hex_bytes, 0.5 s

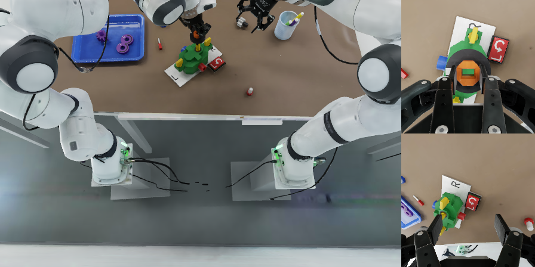R 188 808 725, -42 91 -3, 77 34 -54, 78. L -3 810 686, 15 97 20, 84 -2 -55, 32. Camera 1001, 1 95 31, 100 -1 0

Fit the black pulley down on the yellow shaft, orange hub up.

8008008008008008001E18028058027F98027F7FF8
